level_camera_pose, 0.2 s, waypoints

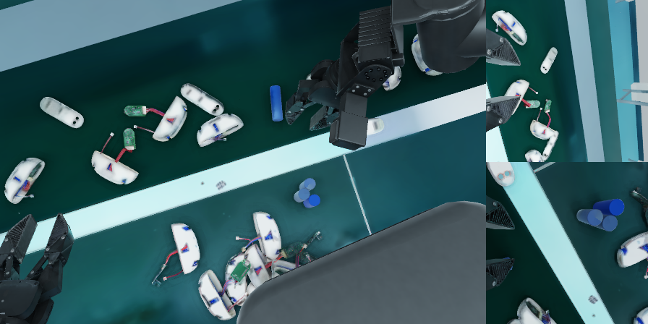R 107 771 207, -27 95 -17, -95 -23 20, 39. L -294 638 11, -2 59 81, 100 -3 4, 42. Camera 837, 0 99 16, 100 0 0
R527693302473595483405477520039 L426660253498559581600497504042

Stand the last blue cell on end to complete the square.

R522692305480598503402479508044 L426660253498559581600497504043
